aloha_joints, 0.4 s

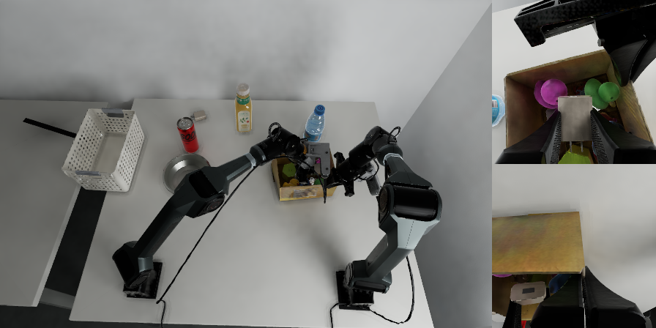R joints -8 101 -64 28 68 63, 286 -244 92, -8 43 -90, -99 -12 3, 3. L joints -51 141 -131 -17 55 50, 343 -193 94, 13 -53 -84, -98 4 -18, 33. Camera -167 -8 939, 52 3 -85, 5 -100 -1
[-0.889, 2.463, -2.286, -0.304, 0.961, 0.873, 0.35, -0.143, 1.763, -1.124, 0.482, 1.181, 1.102, 0.04]

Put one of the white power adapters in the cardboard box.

[-0.905, 2.476, -2.261, -0.288, 0.901, 0.885, 0.00, -0.143, 1.763, -1.124, 0.482, 1.181, 1.102, 0.00]
